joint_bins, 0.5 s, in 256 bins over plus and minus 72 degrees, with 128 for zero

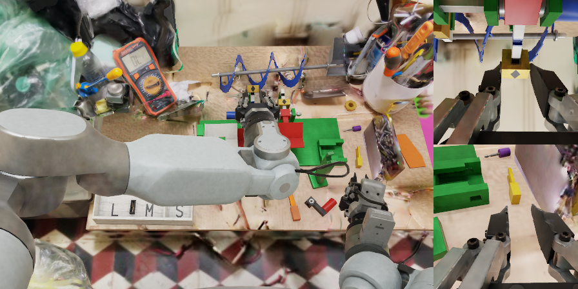R joints -48 45 -45 92 56 21 62, 420 -277 33, 83 -25 -49, -24 -97 8, 22. L joints 5 -80 76 -75 92 20 67, 596 -29 118, 87 2 -48, -3 100 0, 27. Camera 103 46 844, 44 1 -90, 1 -100 -1

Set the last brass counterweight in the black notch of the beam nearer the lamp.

128 128 128 128 128 128 128 60 128 128 126 128 124 125 126 0
